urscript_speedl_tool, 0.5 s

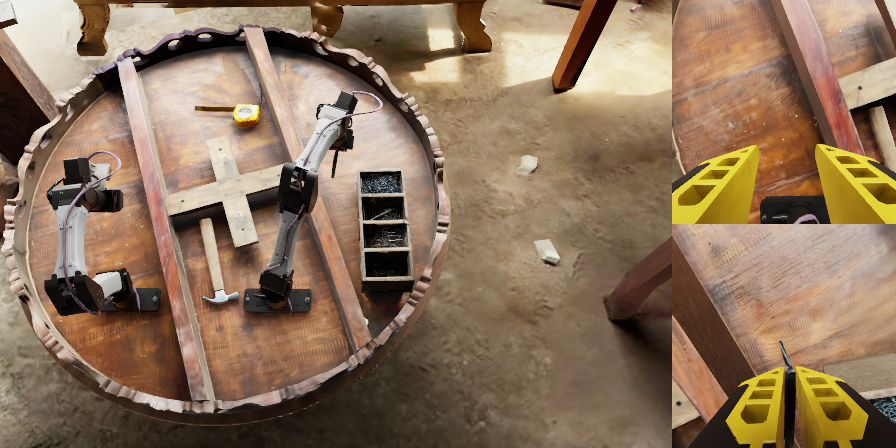R 6 1533 1045, 2 96 27, 99 1 -12, 9. L -645 1450 803, 0 89 45, 100 0 -1, 49. Camera 1670, 0 89 45, 100 0 0

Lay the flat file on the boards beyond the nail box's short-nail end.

speedl(in_tool([0.002, -0.007, 0.169, 0.01, -0.18, -0.02]), a=5) # right
rq_move(255) # right
speedl(in_tool([0.000, 0.000, 0.000, 0.00, 0.00, 0.00]), a=5) # left
rq_move(121) # left
